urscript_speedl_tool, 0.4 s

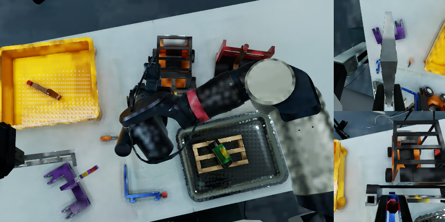R -39 774 222, 2 80 60, 100 0 -4, 16. L -352 667 28, 23 94 -24, -22 29 93, 10. Camera 992, 0 98 21, 100 0 0

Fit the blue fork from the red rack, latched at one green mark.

speedl(in_tool([0.001, -0.014, -0.001, 0.00, 0.00, 0.00]), a=5) # right
rq_move(255) # right
speedl(in_tool([0.000, 0.000, 0.000, 0.00, 0.00, 0.00]), a=5) # left
rq_move(255) # left
